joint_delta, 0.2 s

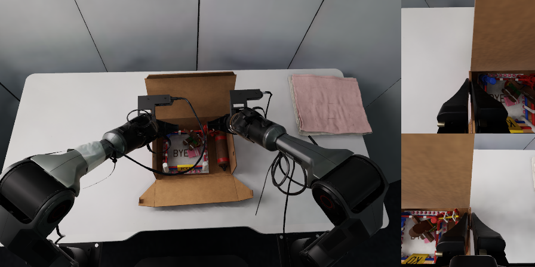R joints 32 107 -63 -28 30 52, 381 -131 102, 46 2 -89, 4 -100 0, 8. L joints -37 107 -63 32 33 -64, 366 114 99, 45 2 -89, 4 -100 0, 5. Camera 6 3 859, 41 -5 -91, -4 -100 3

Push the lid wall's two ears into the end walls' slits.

R500502501504499498511 L501501500499496497495
